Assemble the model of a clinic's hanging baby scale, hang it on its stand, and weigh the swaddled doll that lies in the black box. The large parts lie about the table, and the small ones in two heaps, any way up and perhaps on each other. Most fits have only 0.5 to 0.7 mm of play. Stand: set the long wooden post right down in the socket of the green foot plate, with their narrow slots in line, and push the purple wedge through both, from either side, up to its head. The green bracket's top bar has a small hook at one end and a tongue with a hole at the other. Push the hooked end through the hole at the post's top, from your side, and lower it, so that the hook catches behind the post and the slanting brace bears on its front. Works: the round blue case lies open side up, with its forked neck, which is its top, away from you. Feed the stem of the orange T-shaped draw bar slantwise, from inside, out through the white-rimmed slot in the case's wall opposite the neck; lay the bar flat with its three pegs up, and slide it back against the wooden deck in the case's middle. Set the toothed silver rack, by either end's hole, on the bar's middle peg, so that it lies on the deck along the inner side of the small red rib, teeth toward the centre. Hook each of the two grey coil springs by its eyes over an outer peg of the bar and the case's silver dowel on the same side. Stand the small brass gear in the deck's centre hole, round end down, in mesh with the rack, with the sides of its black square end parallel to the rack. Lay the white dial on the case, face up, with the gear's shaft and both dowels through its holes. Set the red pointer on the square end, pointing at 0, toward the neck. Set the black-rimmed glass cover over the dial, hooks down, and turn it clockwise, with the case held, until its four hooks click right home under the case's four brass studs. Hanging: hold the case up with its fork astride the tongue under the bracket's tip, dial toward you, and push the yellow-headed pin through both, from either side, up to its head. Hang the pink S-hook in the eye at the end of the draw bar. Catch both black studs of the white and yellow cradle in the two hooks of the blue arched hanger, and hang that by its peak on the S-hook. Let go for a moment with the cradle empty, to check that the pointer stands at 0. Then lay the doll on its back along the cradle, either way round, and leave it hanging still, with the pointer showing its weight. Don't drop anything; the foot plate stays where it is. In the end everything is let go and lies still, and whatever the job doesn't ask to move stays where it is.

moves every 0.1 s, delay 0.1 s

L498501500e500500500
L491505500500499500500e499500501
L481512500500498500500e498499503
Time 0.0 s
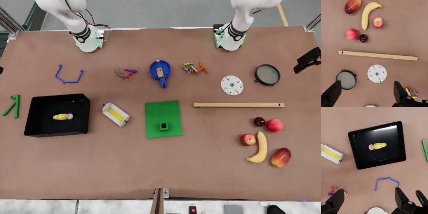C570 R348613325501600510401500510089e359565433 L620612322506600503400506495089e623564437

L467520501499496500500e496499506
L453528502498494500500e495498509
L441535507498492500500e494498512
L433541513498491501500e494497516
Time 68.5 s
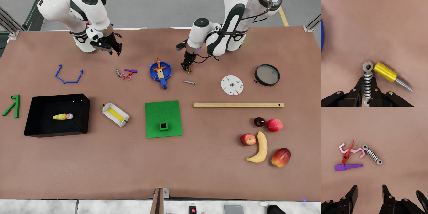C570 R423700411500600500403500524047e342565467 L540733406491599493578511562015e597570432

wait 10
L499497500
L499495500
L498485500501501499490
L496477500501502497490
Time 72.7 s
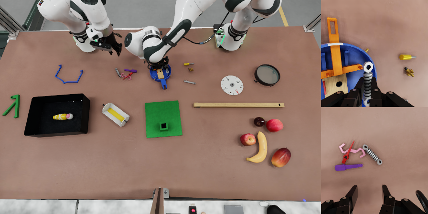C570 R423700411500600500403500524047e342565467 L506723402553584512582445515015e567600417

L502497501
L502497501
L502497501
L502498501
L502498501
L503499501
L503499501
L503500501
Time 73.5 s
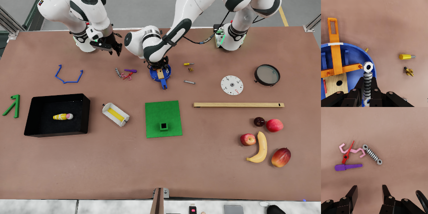C570 R423700411500600500403500524047e342565467 L506722402553584512583445515015e567600417

L502500501
hold
hold
hold
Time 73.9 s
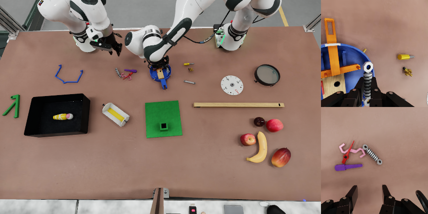C570 R423700411500600500403500524047e342565467 L507722402554584512582445515015e567599417

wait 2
L498501498500499500490
L498502497500498499490
L497502495501496497490
L496503494501495496490
L494503495501495496490
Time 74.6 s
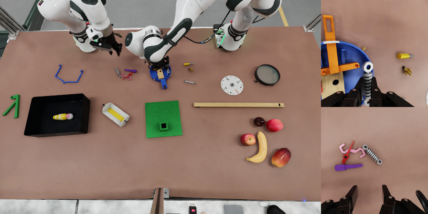C570 R423700411500600500403500524047e342565467 L507722401554583512582444515015e567599417

L492506498502495497490
L491508502502496497490
L491508504502497498490
L492508505502497498490
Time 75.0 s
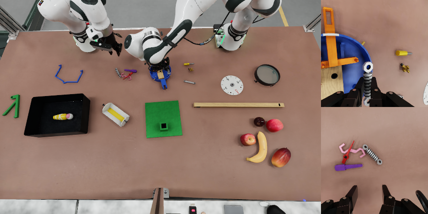C570 R423700411500600500403500524047e342565467 L508721399556582512580443517015e567601416

L492506505502497498490
L492505505501497498490
L491505504501497499490
L491504503
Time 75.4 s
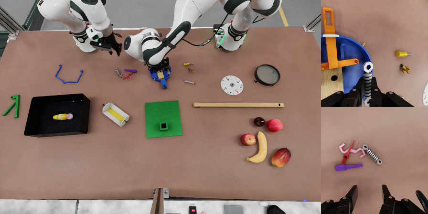C570 R423700411500600500403500524047e342565467 L508723400557581514579441516015e566603416

L494501501
L497499500
L499497499
L501497499
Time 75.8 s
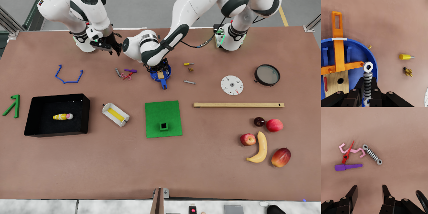C570 R423700411500600500403500524047e342565467 L505724400557581515579441518015e564605416

L502498500
L502498500
L502498501
L502498501
L502498500
L502498500
L502498500
L502498500
L503498500
L503499501
L503499501
hold
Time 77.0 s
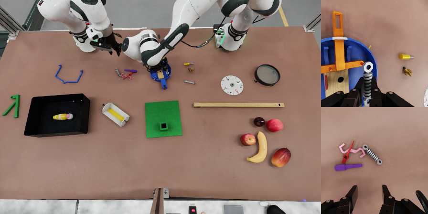C570 R423700411500600500403500524047e342565467 L505723400557581515579441518015e564605416

hold
hold
L499502499
L498502499
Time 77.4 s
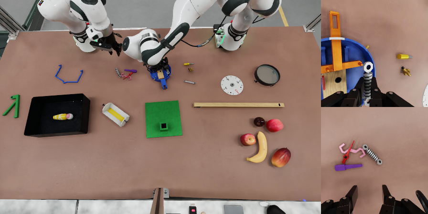C570 R423700411500600500403500524047e342565467 L506723400557581515579441518015e565604416

L498502499
L498502500
L498502500
L498501500
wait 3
L499502500
L499503500501500499490
L499505500
L499506500
L499508500
L499509500
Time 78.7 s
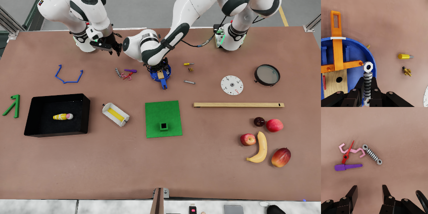C570 R423700411500600500403500524047e342565467 L506723400557581515579441518015e565604416

L498509500
L498508500
L497507499
L497506499
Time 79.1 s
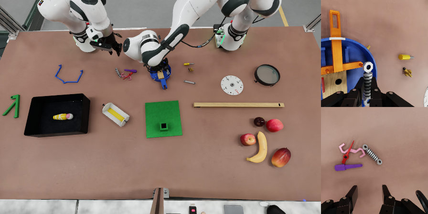C570 R423700411500600500403500524047e342565467 L506724400557581515579441518015e564605416

L497505499
L497505499
L497504499
L497504499
L496503498
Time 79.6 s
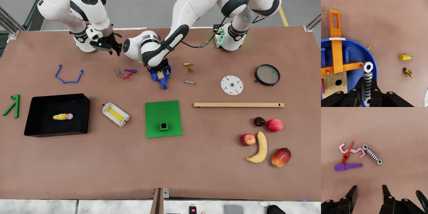C570 R423700411500600500403500524047e342565467 L506725401557581516579441518015e564605416

L497503498
L497503499
L499502499
hold
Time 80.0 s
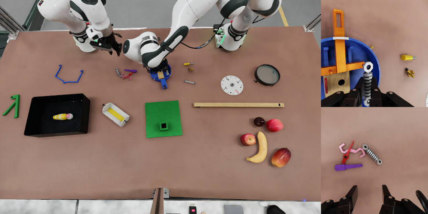C570 R423700411500600500403500524047e342565467 L506726400557581516579441518015e564607415

L500496500
L501495500
L501495500
L502496499
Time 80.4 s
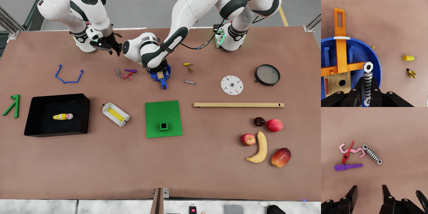C570 R423700411500600500403500524047e342565467 L505727400557581516579441518015e563607415

L503496499
L503497498
L503497498
L503498498
L502498498
L502498498
L502499499
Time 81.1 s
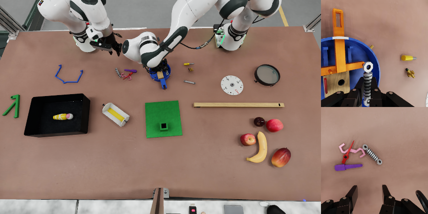C570 R423700411500600500403500524047e342565467 L505726400557580516578441518015e563607415

L502499499
L502500499
L502501499
L502501500
hold
L501500500
L500500500
L498500501
hold
L498501501
L498503501
L498505501
L498508501
L498511501
L498512501
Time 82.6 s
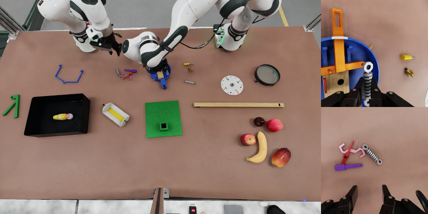C570 R423700411500600500403500524047e342565467 L506726400558580516578440518015e563607416

L497513500
L496512500
L495512501
L494511501
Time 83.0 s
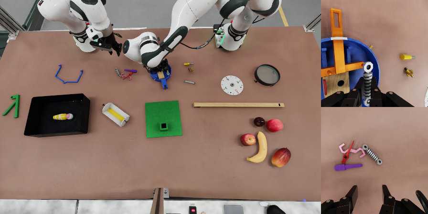C570 R423700411500600500403500524047e342565467 L506726400558580515578440518015e563607415

L494511501
L494510501
L494510501
L494510501
L495507501
L495504500
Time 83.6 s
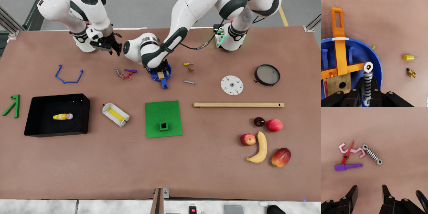C570 R423700411500600500403500524047e342565467 L506728400558580515578440517015e563608415

L495501500
L495498499
L496498499
L498499500
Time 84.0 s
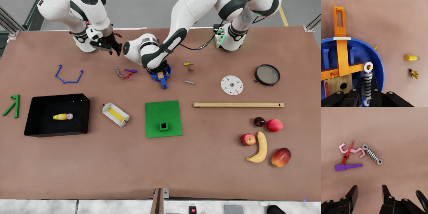C570 R423700411500600500403500524047e342565467 L505729400557581515579441517015e563609415

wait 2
L502499501
L502499501
L502498501
L502498501
L501498501
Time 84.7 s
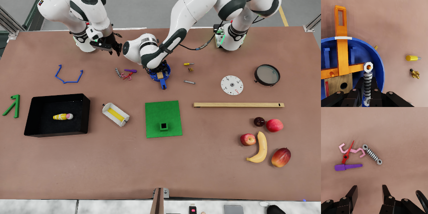C570 R423700411500600500403500524047e342565467 L505729400557581515579441518015e562609415

L501499501
hold
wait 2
R500500500500500500483 L501500501500499500514
R500500500500500500483 L500500501500499500510
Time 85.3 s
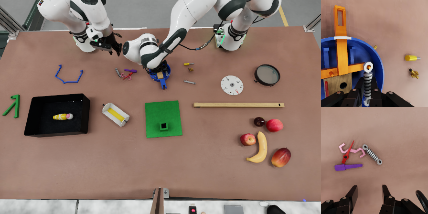C570 R423700411500600500403500524047e342565467 L505729400557580515579441518015e562609415

R500500500500500500484 L500500501500499500510
hold
hold
hold
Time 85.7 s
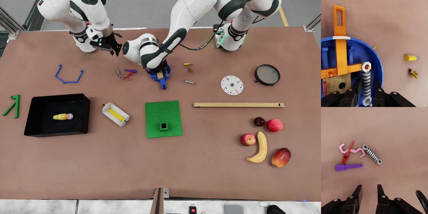C570 R423700411500600500403500524030e342565467 L505729400558580515578440518024e562609415

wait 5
L499500500
hold
L497497500
L495495499
L493488498
L493482498
L503474498
L515467498501501500500
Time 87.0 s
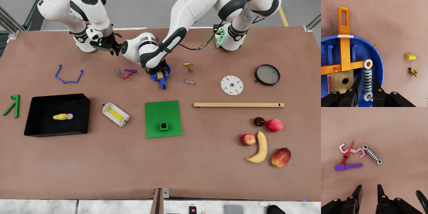C570 R423700411500600500403500524030e342565467 L503727399557581515579441519024e563608415

L537462499
L557456500500500501500
R500501498502497500500 L571455500497496502500
R500502495503494500500 L576457498494492505500
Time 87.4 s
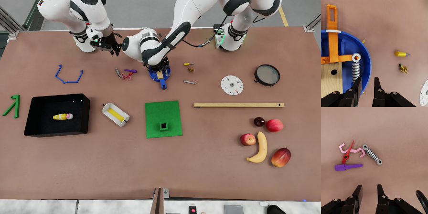C570 R423700411500600500403500524030e342565467 L508718398557581515578441520024e568601416

R499506488506485499500 L571463495488485509500
R499510483509479499500 L565468493484478511500
R498520474513470498500 L557475489480472513500
R498529467516464498500 L552481485479468515500
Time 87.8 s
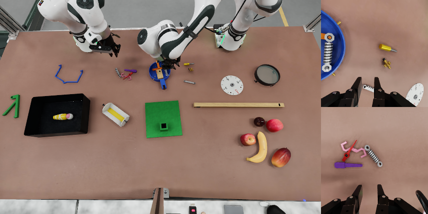C570 R421700409503600505400503509030e342565464 L523709394548587515578451539024e583583420

R497540463517461498500 L549488481479465516500
R495549461516460498500 L549493479480464517500
R495552465513466499500 L548503479482462517500
R496551470510471501500 L546510480484462518500
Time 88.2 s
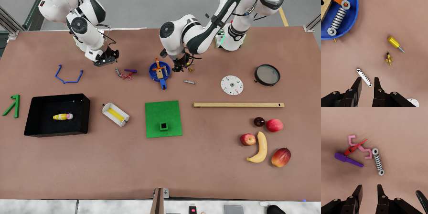C570 R419708402508597522405514472030e352563450 L534706387529595510564473572024e597571430

R498542478506480503500 L541522483487463517500
R500533485504487504500 L537530486489465517500
R501521490502492504500 L530534491492471514500
R501512493501496503500 L524534494494476512500
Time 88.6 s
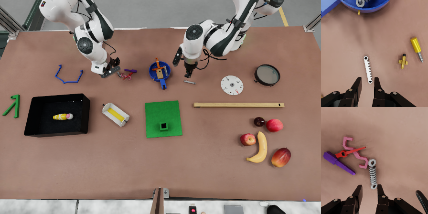C570 R418719397504595529412518455030e370564440 L543714380509599504536493593024e605567434

R501507494501498502500 L516526498496484508500
R501505495 L510520500498490505500
R501505495 L505513501499494503500
R500505495 L504507500499497502500
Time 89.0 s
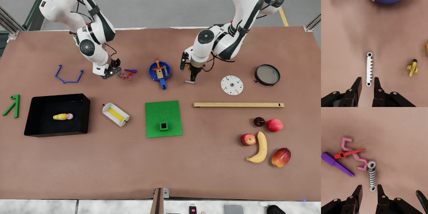C570 R418720397504595530413518454030e373565439 L547721379501600500520499598024e605568432

R500505495 L504503500
R499506496 L505501500
R499505497 L505501500
R500503499 L505501500
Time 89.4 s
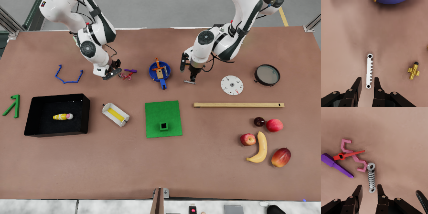C570 R419721395502595530413517453030e375565438 L547723379500600500519500598024e605568431

L505501500
L504500501
R500498501 L503499501
R500498501 L501498501
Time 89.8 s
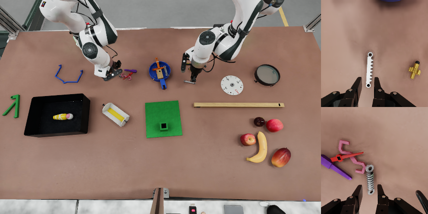C570 R419722395501595531413516453030e377566437 L548723379500600500518500598024e605568431

R500498501 L500497500
R500498502 L500497500
R500498502 L500497500
R500498502 L500497500
R500498502 L500497500
R500498502 L500497500
R500498502 L501498501
R500498502
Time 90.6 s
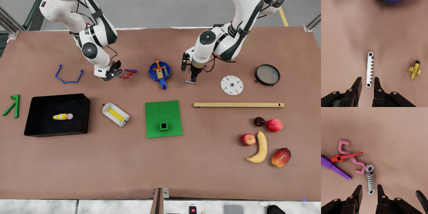C570 R419722395501595531413516453030e377566437 L548723378499600499518501598024e605568431

R500498502 L501500502
R499499502
R498500502
R498500501
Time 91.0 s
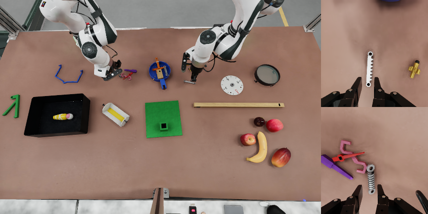C570 R419721395502595531413517453030e376566437 L548723379500600499518501598024e605568431

hold
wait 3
R500505500
R500510501
R501519503499500501500
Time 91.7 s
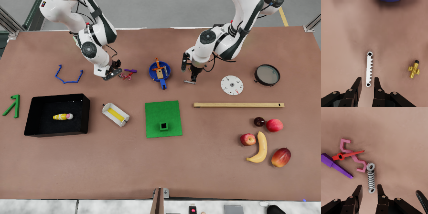C570 R419721396502595531413517453030e376566437 L548723379500600499518501598024e605568431

R501528505
R501532505
R500533505499498503500
R500528502499498504500
